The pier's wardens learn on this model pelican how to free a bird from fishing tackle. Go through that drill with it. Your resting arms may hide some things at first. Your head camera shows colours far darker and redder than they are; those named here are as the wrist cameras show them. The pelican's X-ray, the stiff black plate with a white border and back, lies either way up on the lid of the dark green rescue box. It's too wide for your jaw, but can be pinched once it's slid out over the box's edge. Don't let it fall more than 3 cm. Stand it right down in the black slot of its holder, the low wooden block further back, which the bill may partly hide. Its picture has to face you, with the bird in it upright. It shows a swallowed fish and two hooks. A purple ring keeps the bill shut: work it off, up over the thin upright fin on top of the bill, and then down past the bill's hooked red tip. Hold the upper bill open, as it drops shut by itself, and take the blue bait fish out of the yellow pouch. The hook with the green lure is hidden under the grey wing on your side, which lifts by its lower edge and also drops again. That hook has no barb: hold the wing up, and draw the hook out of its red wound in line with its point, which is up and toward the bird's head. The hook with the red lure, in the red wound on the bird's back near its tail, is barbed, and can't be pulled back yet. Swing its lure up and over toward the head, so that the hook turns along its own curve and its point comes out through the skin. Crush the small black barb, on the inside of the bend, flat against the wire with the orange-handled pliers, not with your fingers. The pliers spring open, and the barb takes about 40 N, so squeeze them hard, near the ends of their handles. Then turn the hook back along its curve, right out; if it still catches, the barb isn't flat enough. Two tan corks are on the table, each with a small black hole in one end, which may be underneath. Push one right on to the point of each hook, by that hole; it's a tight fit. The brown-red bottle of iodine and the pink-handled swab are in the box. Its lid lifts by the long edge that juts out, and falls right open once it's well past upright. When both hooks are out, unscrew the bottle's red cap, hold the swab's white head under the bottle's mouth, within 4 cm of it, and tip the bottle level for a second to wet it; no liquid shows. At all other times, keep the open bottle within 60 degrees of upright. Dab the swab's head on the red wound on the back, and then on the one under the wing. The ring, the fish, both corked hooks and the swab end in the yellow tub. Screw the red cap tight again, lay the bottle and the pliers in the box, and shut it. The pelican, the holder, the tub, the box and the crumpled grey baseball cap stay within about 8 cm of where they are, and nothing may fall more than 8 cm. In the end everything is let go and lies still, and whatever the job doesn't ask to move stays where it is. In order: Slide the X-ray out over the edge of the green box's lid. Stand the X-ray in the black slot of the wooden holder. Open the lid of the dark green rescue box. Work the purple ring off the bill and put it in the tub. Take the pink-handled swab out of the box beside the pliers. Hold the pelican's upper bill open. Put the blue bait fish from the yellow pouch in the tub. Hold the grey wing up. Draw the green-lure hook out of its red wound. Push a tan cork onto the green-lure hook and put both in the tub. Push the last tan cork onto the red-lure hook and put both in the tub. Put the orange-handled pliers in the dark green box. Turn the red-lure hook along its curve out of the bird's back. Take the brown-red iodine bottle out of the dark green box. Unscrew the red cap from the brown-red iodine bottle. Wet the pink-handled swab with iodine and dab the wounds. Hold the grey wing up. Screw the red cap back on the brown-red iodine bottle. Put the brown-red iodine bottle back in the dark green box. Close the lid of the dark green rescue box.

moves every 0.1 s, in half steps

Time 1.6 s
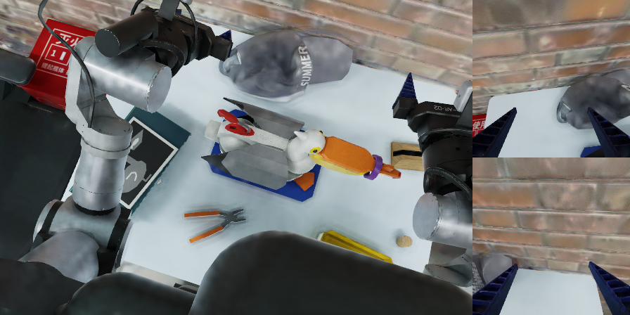C575 R594663332516527595599499484104e566659204 L487666363536559572590499456104e441656262

R499498484496492506490 L475512487499508503479
R498496469493484511490 L451524474497516505479
R506492460493484511495 L432530474497514505489e416494475
R503496476494492506500e556480473 L459516484499508503500e438492484
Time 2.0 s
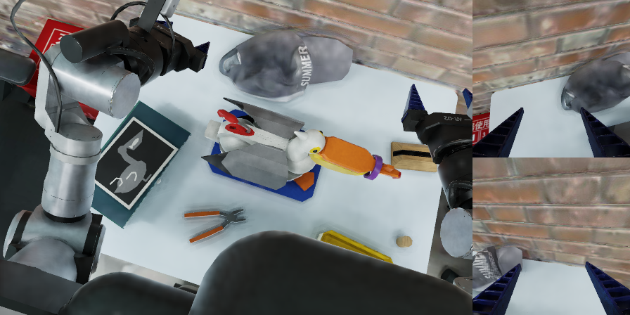C575 R592662327504532595600506494094e574657200 L480670359541561568585500448083e432655259

R498496473494492506491e552478472 L464518474497506505479
R484496463492484513491 L467522458495510504479
R492494456490484514495 L451530453493510504489
R500494475496492506500 L469518470497506503500
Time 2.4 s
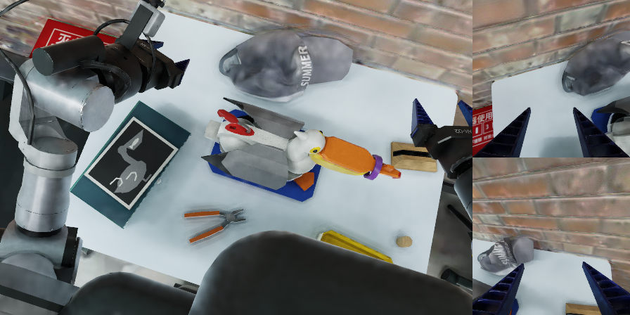C575 R590661320493537593599515502085e585652194 L472675351544564563581501442063e424655253

R493496473494494508491 L474516464493504504478
R481496460490488516491 L474518447487506506478
R485494454490486514495 L464522440486504509489
R493498473494492508500 L479512463493502504500
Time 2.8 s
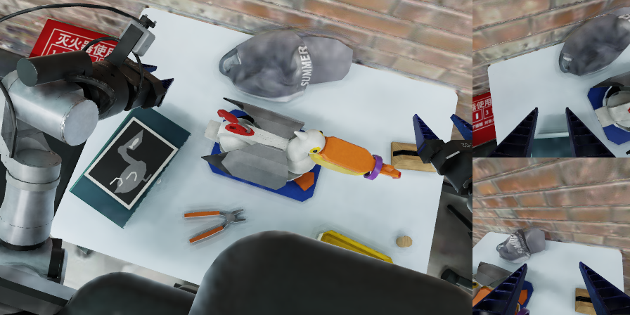C575 R587660313482541589597524509076e590648190 L467679341543571556579500439042e419654248

R491496471494494508490 L483512461491502505479
R480496458492488513491 L481516443484502509479
R480494452490488516495 L476520434483500512489
R490498470492494509500 L489512459490502508500
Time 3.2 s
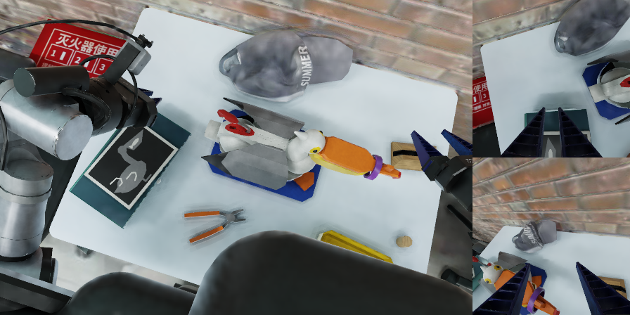C575 R583660305471544585593534514067e593645185 L462682330539579548579499439021e415653244

R488498470495492510491 L492512456490500509479
R478496457492488515491 L491516440485498513479
R484500451489490516495 L492520429482498516492e472484490
R490498470492494509500 L495512458490500509500e466480499
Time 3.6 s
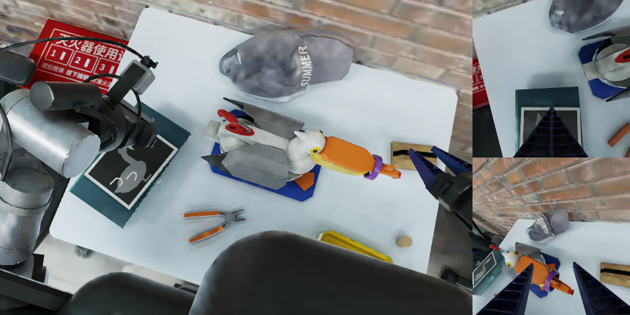C575 R579659297460545580588544519058e594643181 L460685319531586541580500440000e412651243

R486498464493492511490 L499504485
R476496451491486518491
R483498453490488516495
R494500475494496508500 Le475482508
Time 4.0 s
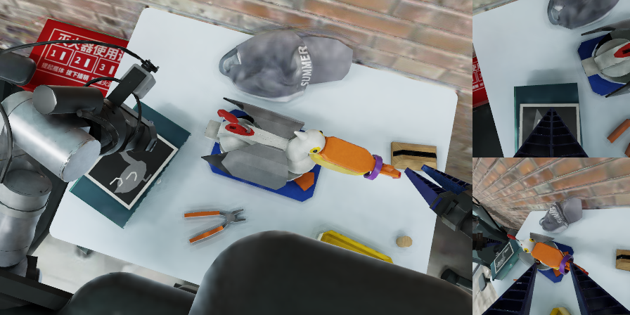C575 R574658289449544574581554523049e595641178 L460685318530586540580500440000e410650242

R495500478496496506491 Le471478507
R489498474494494508491 L497502497
R492500475496494508495
R494500481496496506500
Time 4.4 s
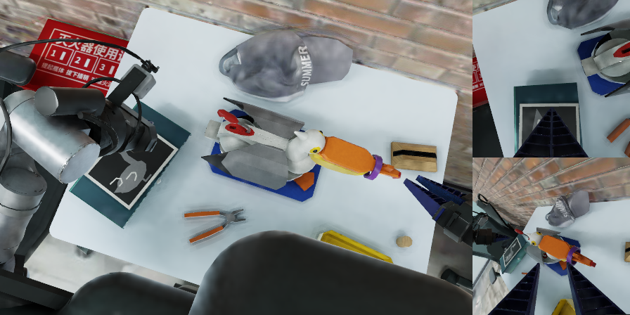C575 R572657284444543570577559525040e595640177 L460685318530586540580500440000e406647243

R497500484496498506500 Le485488505
R496500487497498505500 Le481484506
R496502487497498503500
R496500487497496503500
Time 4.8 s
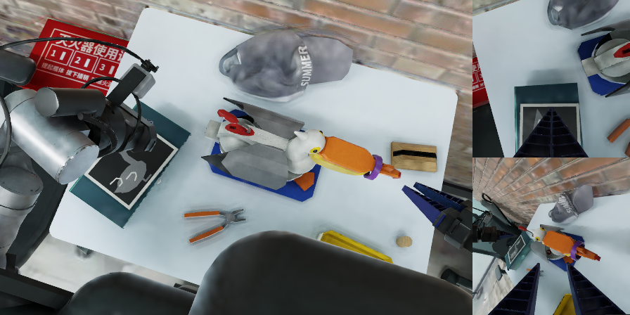C575 R571657281441543568574562525040e595640176 L460685318530586540580500440000e404646244

R496498487497496505500
R499500492
R501502496 Le491492505
Le491492505
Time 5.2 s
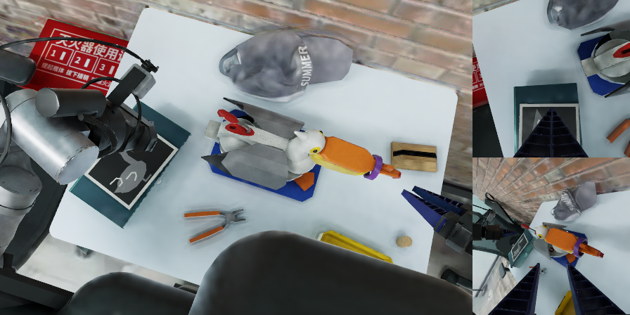C575 R570657280439543567573564525040e595640175 L460685318530586540580500440000e403645244

hold
hold
hold
L501530508490496508500
L498552513483494512500
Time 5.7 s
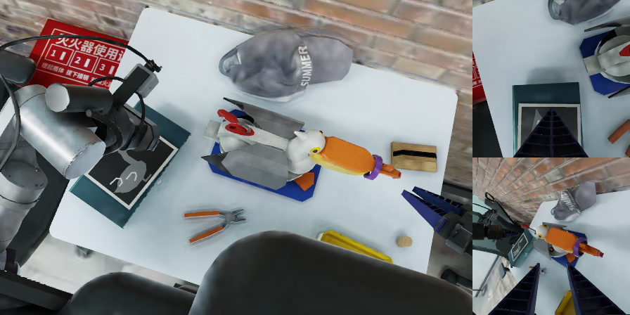C575 R570657280439543567573564525040e595640175 L460689319527589537581500441000e404645247

L498542513486496509500
L497534511490496508500
L497532511490496508500e503490535
L498530507490498508500e500488534
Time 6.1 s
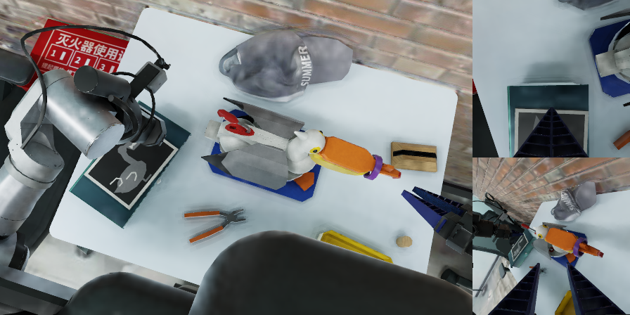C575 R570657280439543567573564525040e595640175 L460696321522593530582499443000e406645254

L496524508492498507500
L498518507494498506500
L498514507495498504500
L501508504
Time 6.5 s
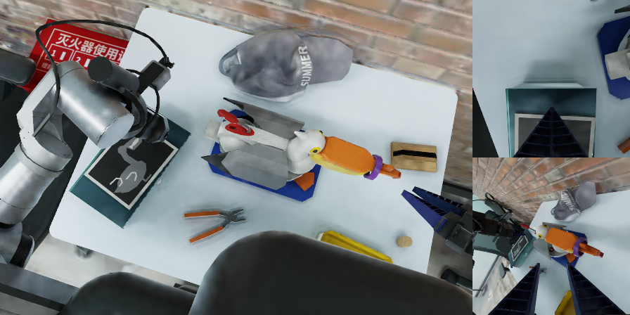C575 R570657280439543567573564525040e595640175 L459700322518595526583500444000e408644258

L500508500e490488508
L500512500e487486504
L498514501
L500512500
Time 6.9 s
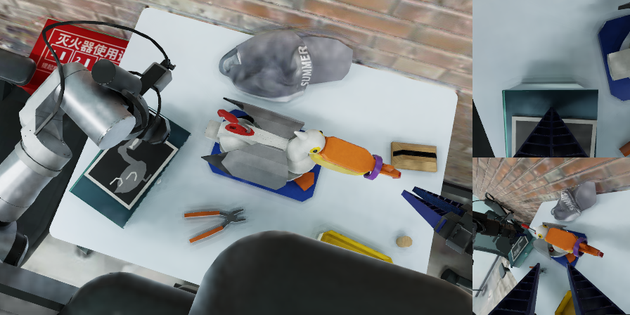C575 R570657280439543567573564525040e595640175 L460702322518595525583499444000e407643259

L498508501
L497506499
L497506499
L497506499
L497506497
L497506497
L497506497
L497506497
L497506497
L497506499
L497506497
L497506497
L497506497
R473494513491502505500 L496502495
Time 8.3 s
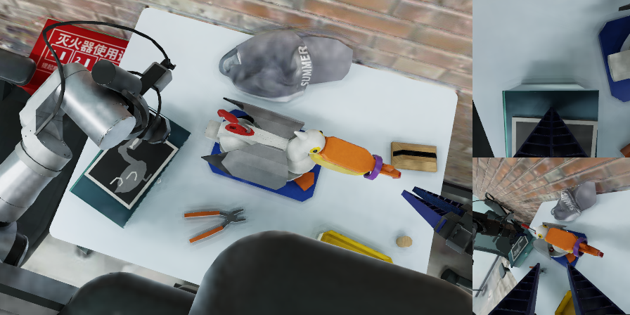C575 R570657280439543567573564525040e595640175 L460702322518595526583500444000e407643259

R447490526484504509500 L493500492
R438486529486502509500 L492498490
R439486526485504511500 L485498480
R435486527483504512500 L478500471
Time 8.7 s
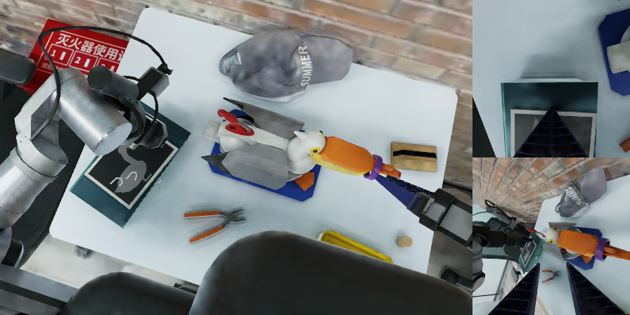C575 R558655286438546564567574511040e597640182 L458702319518595525583500444000e405642256

R438486524486502509500 L476500472
R437484525486504509500 L477500469
R435486526485506511500 L477500468e472484473
R438486522487502511500 L477500469e475484476
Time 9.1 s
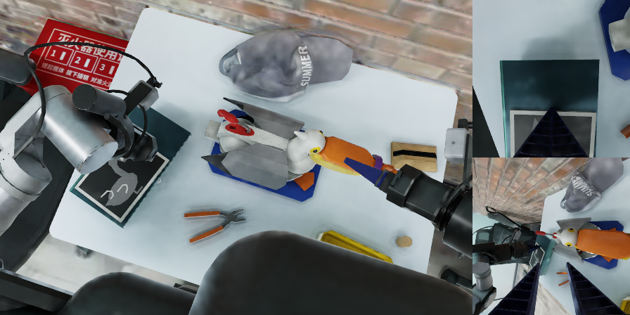C575 R545652291437549561561580499040e599641192 L453702312518595525583499444000e400640249

R436484523485504511500 L478500471499500503500
R434484524482506510500 L477500469
R435484519486502509500 L477500469
R435484519487504511495 L482500476
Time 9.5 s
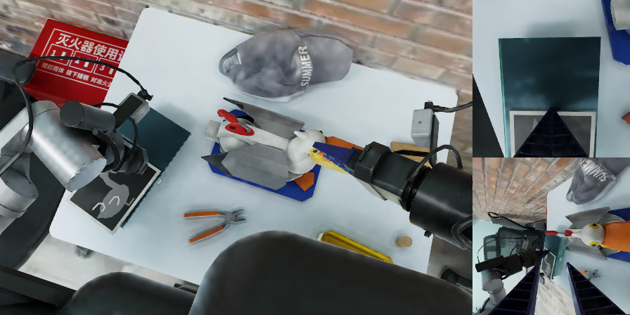C575 R532650295436551557553583485039e598643204 L449702306517595525583500444000e396638244

R433484520485506511495 L486500482
R434484517486504509500 L487500485
R435482515486506509500 L488490489
R431482514486508509500 L489480493502500499500
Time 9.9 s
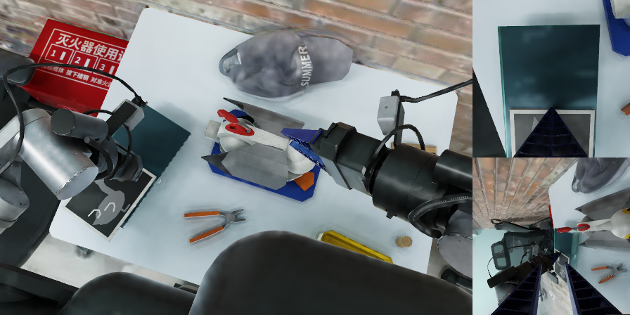C575 R521647299435553555546585474035e594645215 L447702303517595525583500444000e394637240

R434484511488506508500 L491476497
R433482507486506509500 L493484504506498498500
R433482507484510509500 L493490511510498497500
R435482507488508508500 L495492510510500497500
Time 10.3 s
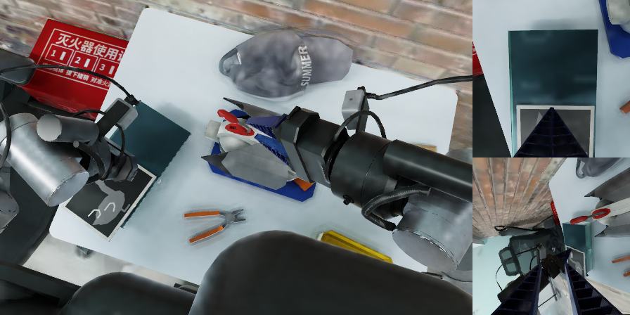C575 R506643301436554554537584460035e586646227 L446698304519594529583500444000e393635236

R463490502495502504500 L493492523518498492500
R489496499 L492490539529498486500
L485496526527496487514
L484498516526496489506
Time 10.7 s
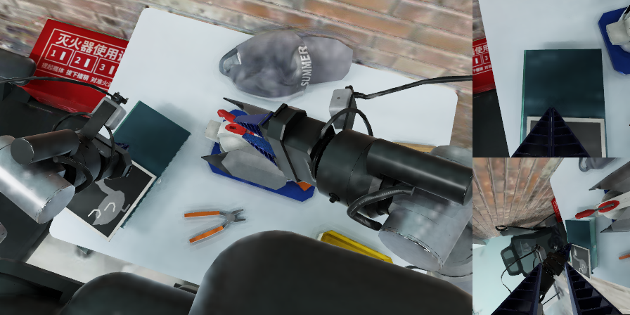C575 R503642301435554554536584459035e584646230 L445696310527584547584503446005e393634224

L487500506520498491500
L489500499513498494500
L484496490520496491506
L482494485530496488507
